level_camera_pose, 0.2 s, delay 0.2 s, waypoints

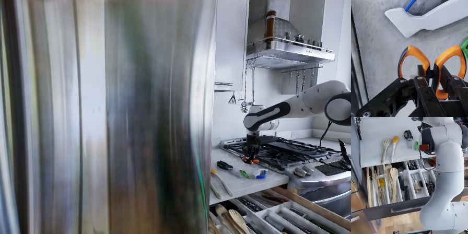R 472 365 1024, -2 99 11, -92 3 -40, 26. Camera 427, 0 10 99, 100 -2 0
R618591506498599511408503460026

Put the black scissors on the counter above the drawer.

R614597512497600508409501458000
